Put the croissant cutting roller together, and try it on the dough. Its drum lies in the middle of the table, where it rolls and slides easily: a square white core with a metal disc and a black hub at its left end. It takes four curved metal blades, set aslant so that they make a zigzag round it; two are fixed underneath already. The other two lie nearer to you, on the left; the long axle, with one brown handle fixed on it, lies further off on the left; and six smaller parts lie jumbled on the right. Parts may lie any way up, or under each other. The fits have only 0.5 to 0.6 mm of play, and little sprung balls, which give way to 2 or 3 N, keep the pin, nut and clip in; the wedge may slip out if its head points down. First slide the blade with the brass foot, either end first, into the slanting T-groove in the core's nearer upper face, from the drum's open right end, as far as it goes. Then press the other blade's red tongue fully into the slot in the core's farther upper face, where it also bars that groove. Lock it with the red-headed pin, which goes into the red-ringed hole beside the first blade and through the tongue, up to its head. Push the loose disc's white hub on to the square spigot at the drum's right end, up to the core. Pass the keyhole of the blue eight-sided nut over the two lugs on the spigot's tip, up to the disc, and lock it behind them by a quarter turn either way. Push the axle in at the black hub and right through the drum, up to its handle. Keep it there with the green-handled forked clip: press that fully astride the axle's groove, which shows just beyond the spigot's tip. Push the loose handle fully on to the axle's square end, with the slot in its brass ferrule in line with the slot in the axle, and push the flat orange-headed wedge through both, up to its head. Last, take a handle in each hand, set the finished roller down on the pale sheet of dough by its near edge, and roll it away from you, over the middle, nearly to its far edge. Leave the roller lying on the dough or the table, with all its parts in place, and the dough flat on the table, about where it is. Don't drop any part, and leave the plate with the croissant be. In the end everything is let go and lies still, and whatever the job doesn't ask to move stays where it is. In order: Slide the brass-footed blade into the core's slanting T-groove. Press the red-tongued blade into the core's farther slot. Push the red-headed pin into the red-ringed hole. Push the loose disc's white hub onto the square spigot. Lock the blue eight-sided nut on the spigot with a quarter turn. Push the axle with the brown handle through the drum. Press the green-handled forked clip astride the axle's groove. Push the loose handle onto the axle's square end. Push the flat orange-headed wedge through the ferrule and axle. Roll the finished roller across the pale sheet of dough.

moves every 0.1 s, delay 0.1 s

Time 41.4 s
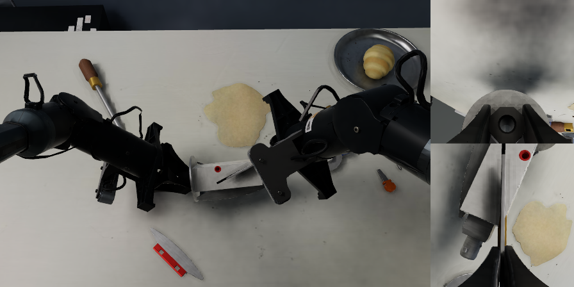C561 R524630319470590532451457576003 L490647315573567488498519598026

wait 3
R498501499
R497501499
R497501499
hold
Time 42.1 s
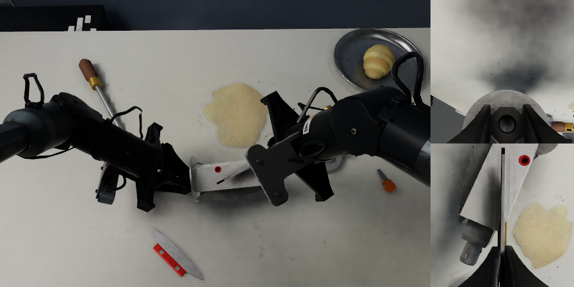C561 R523630318470590531452457577003 L490647314574567488498519598026

R499500500500500500514
R499500500500500500512
R501500501501500499507
R506500504 L501498497500503499490
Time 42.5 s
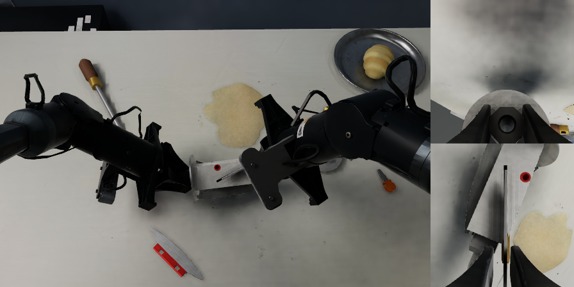C561 R521630317468590530452458577013 L490648316573568490495519598026

R507500505 L501497496500503498490
R507501504 L502497496500503498490
R518499509 L501497496500503498490
R529497514502500498500 L501498497
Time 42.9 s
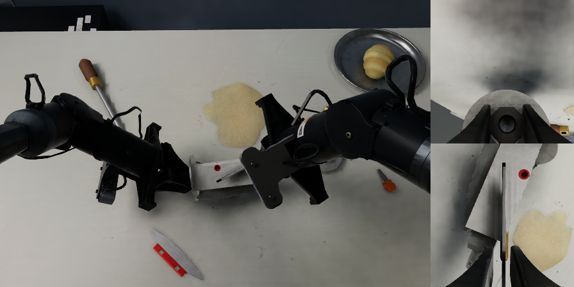C561 R522630318469590531452457577013 L490648315573568489496520598026

R537496517502499497500
R538496515502499497500
R525499507
R511500500
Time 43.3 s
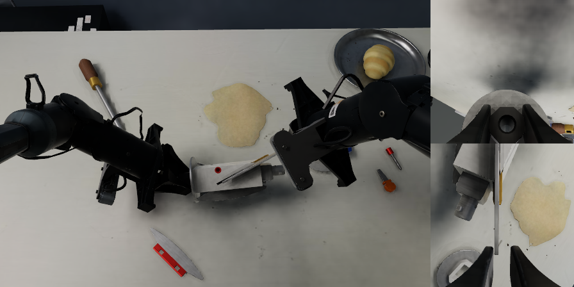C561 R533629325472589535452455575013 L490648314573567488498520598026

R502502495
R500502494497499500500
R500502494497499500487
R500502494497500500487
